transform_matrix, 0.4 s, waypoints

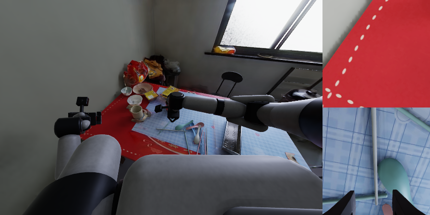R 446 -10 136, 0 0 -100, 100 -10 0, 26. L 410 468 200, 70 33 -63, 25 -94 -22, 89. Base. Camera 61 59 627, 71 1 -71, 1 -100 0
right matrix: 0.096 0.995 0.004 0.446 0.995 -0.096 -0.001 -0.010 -0.001 0.004 -1.000 0.136; gripper: 0.026
left matrix: 0.669 0.246 0.701 0.410 0.003 -0.944 0.329 0.468 0.743 -0.218 -0.633 0.200; gripper: 0.089
base: 0.000 0.000 0.000

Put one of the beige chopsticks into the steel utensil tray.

right matrix: 0.093 0.996 0.004 0.447 0.996 -0.093 -0.002 0.001 -0.002 0.004 -1.000 0.060
left matrix: 0.669 0.246 0.702 0.410 0.002 -0.944 0.329 0.468 0.743 -0.219 -0.632 0.200
